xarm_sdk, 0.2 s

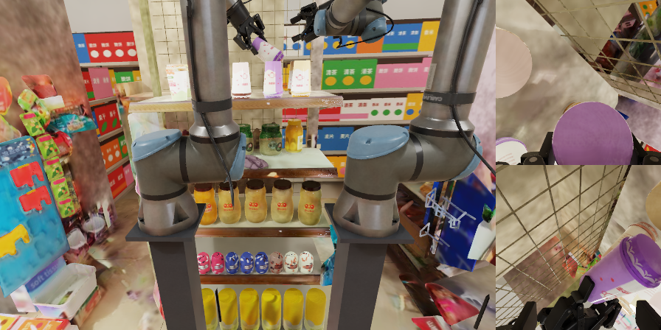R 537 -110 235, 35 88 -32, -66 -1 -76, 87. L 537 11 182, 30 -56 -77, 54 -56 62, 61. Camera -565 2 112, 93 6 -36, 5 -100 -3
right.set_servo_cartesian([536.9, -110.1, 234.7, -113.1, 34.8, -35.6])
right.set_gripper_position(844)
left.set_servo_cartesian([537.0, 10.6, 181.9, 140.9, 7.9, 37.7])
left.set_gripper_position(593)

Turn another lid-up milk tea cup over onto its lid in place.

right.set_servo_cartesian([536.4, -117.3, 235.8, -112.9, 34.7, -35.3])
right.set_gripper_position(850)
left.set_servo_cartesian([538.2, 1.3, 169.8, 146.6, -1.0, 34.1])
left.set_gripper_position(200)
